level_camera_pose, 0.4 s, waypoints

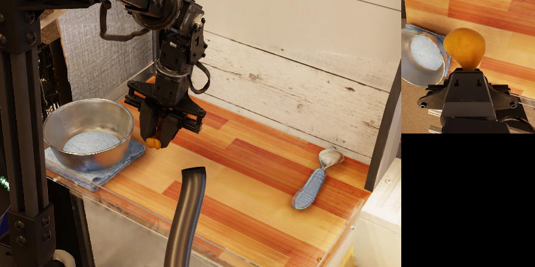R -50 474 587, -20 98 1, 90 18 -39, 17. Camera 551, 0 63 78, 100 0 0
R487618397480598501590518461017

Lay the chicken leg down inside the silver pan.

R473614400472594482589518457000
